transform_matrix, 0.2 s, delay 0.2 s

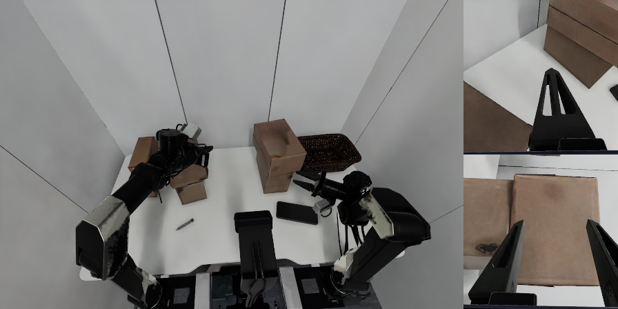R 298 -215 194, 46 89 2, -5 1 100, 57. L 373 97 298, 66 -63 -40, -66 -74 7, 0. Camera -106 36 799, 66 -2 -75, -6 -100 -3
right matrix: -0.884 -0.053 0.464 0.298 0.464 0.009 0.886 -0.215 -0.051 0.999 0.016 0.194; gripper: 0.057
left matrix: 0.342 -0.665 0.664 0.373 -0.216 -0.743 -0.633 0.097 0.915 0.073 -0.397 0.298; gripper: 0.000

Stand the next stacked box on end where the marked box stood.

right matrix: -0.846 -0.024 0.532 0.372 0.532 -0.001 0.847 -0.296 -0.020 1.000 0.013 0.198; gripper: 0.058
left matrix: 0.209 -0.712 0.671 0.388 -0.274 -0.701 -0.659 -0.009 0.939 -0.046 -0.342 0.246
